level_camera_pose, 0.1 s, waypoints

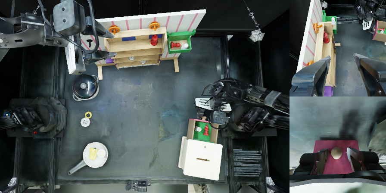R 290 796 -13, -10 76 -64, 99 -1 -16, 40. L -81 422 177, 82 56 13, 14 2 -99, 39. Camera 855, 1 99 11, 100 -1 0
R573699247490576436599499484040 L480605294582556513514502401039

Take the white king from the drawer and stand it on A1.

R573694250488577437598500482040 L480606294582556512514502401039
